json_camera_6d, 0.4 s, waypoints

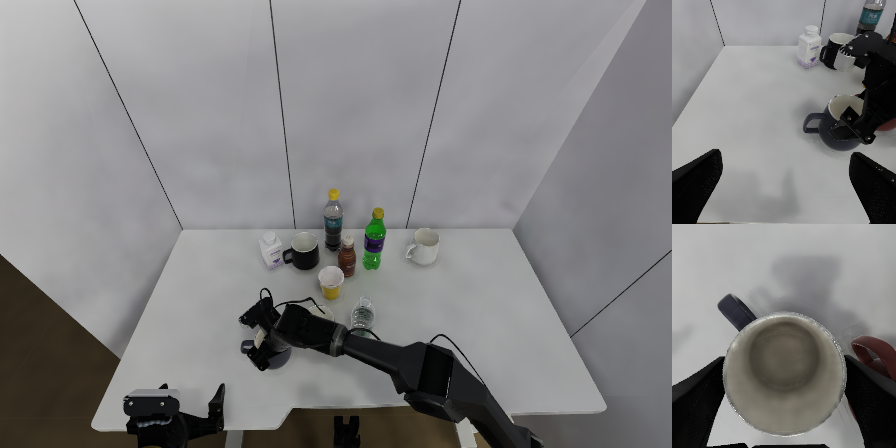R -153 288 782, -34 46 82, 64 -53 56, 88. L -266 311 600, -1 -25 97, 100 1 1, 100. Camera 845, 1 -70 -71
{"right": {"position": [-0.153, 0.288, 0.782], "rotation": [-0.692, -0.713, 0.114, 0.637, -0.529, 0.561], "gripper": 0.088}, "left": {"position": [-0.266, 0.311, 0.600], "rotation": [0.009, -0.969, -0.247, 1.000, 0.006, 0.013], "gripper": 0.100}}

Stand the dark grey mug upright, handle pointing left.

{"right": {"position": [-0.155, 0.293, 0.788], "rotation": [-0.695, -0.712, 0.099, 0.632, -0.538, 0.558], "gripper": 0.047}, "left": {"position": [-0.266, 0.311, 0.600], "rotation": [0.009, -0.969, -0.247, 1.000, 0.006, 0.013], "gripper": 0.100}}
